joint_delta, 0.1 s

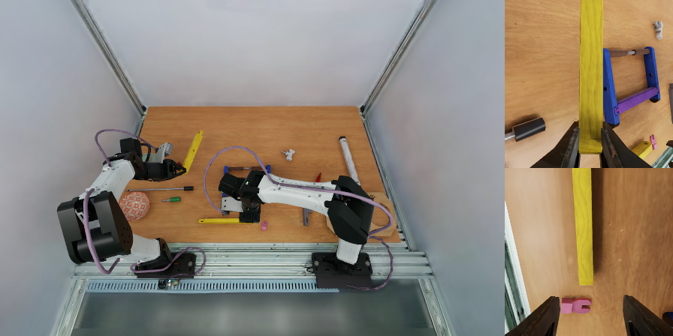R joints 64 107 79 -58 0 -25, 156 17 80, 1 7 -100, 100 -2 1, 45. L joints 16 84 52 -42 46 10, 308 265 132, 37 -64 -67, -17 -76 63, 14. Camera -107 4 858, 51 0 -86, 0 -100 0

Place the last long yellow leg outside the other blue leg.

R503522519466507489499 L500500500500500500486
